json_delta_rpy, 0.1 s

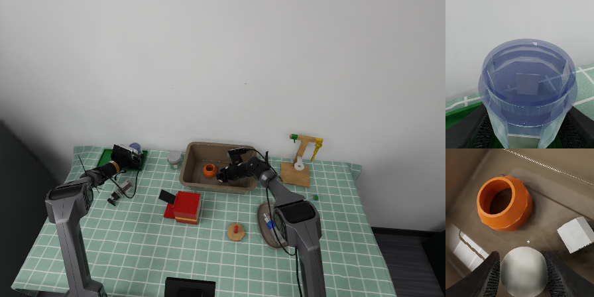R 504 -24 41, 32 53 -78, 53 -79 -32, 38. L 595 378 29, 86 -31 -42, -34 -94 -1, 49. Camera -58 -51 872, 65 4 -76, 7 -100 1

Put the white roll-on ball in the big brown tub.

{"right": {"grip": 0.36}, "left": {"position": {"x": 0.0, "y": -0.4, "z": -0.6}, "grip": 0.07}}
